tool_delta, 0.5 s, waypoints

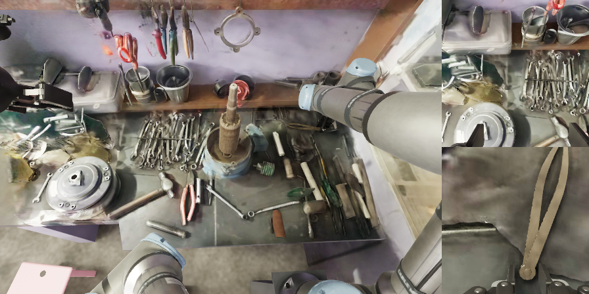R 438 750 546, 0 100 0, -11 0 99, 28. L -333 340 288, -3 88 48, 100 0 5, 87. Camera 771, 2 86 51, 100 -2 0

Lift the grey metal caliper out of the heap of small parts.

R500500501500500500472 L500500500500500500501
